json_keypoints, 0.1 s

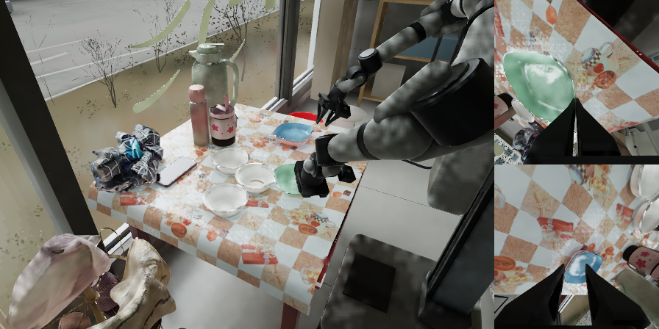R 395 -195 134, 29 21 -94, 77 53 35, 34. L 315 171 102, 20 -29 -94, -56 75 -35, 1. Camera 130 821 673, 40 -71 -58, -87 -49 0
{"right": {"points": [360.7, -219.5, 246.0, 374.2, -209.0, 124.2, 415.6, -180.2, 143.2]}, "left": {"points": [291.5, 205.3, 214.2, 309.4, 178.8, 98.0, 321.4, 163.0, 105.4]}}

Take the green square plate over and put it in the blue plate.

{"right": {"points": [355.5, -209.9, 259.8, 367.7, -197.9, 138.0, 403.6, -161.8, 157.3]}, "left": {"points": [314.0, 179.4, 223.7, 328.7, 149.8, 107.9, 337.1, 133.1, 115.0]}}
